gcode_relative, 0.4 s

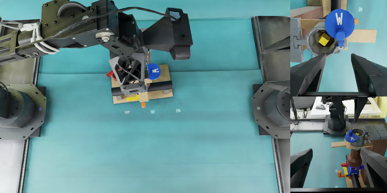R 1 -230 403, 0 99 -14, 100 0 -1, 60. L 41 23 316, 9 -17 -98, -99 -14 -6, 31. Camera -158 -3 784, 26 2 -96, 0 -100 -2

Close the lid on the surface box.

T1 G91 G1 X0.0 Y0.0 Z0.0 A0.0 B0.0 C0.0 S59.6
T2 G91 G1 X-0.1 Y-6.2 Z-3.0 A-0.3 B0.3 C1.5 S32.0
